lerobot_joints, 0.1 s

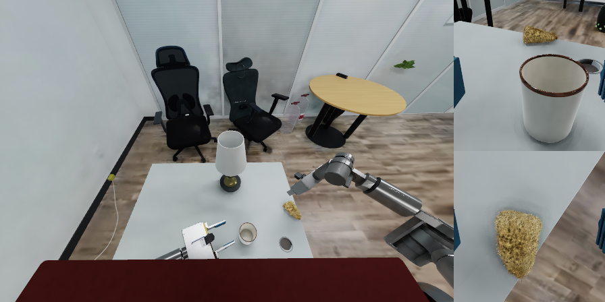R joints 140 -58 31 91 53 -84 -165, 389 -340 160, 18 11 -98, 54 -84 0, 74. L joints -63 -74 148 -96 19 -8 -3, 199 0 150, 42 -88 -22, -90 -43 0, 74. Torso joints 280. Base. Camera 54 -5 816, 67 0 -75, -1 -100 -1
{"right_j1.pos": 139.7, "right_j2.pos": -57.5, "right_j3.pos": 30.6, "right_j4.pos": 91.4, "right_j5.pos": 53.5, "right_j6.pos": -84.3, "right_j7.pos": -164.5, "right_grip.pos": 100, "left_j1.pos": -62.6, "left_j2.pos": -74.4, "left_j3.pos": 148.3, "left_j4.pos": -95.7, "left_j5.pos": 19.4, "left_j6.pos": -8.1, "left_j7.pos": -2.8, "left_grip.pos": 100, "t1.pos": 280.4, "forward.pos": 0.0, "left.pos": 0.0, "turn_left.pos": 0.0}

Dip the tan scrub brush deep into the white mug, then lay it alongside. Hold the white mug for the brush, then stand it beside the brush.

{"right_j1.pos": 139.5, "right_j2.pos": -57.6, "right_j3.pos": 30.6, "right_j4.pos": 91.3, "right_j5.pos": 53.3, "right_j6.pos": -84.3, "right_j7.pos": -164.5, "right_grip.pos": 100, "left_j1.pos": -62.6, "left_j2.pos": -74.5, "left_j3.pos": 148.3, "left_j4.pos": -95.4, "left_j5.pos": 19.3, "left_j6.pos": -8.4, "left_j7.pos": -2.7, "left_grip.pos": 100, "t1.pos": 276.9, "forward.pos": -0.1, "left.pos": -0.2, "turn_left.pos": 0.0}
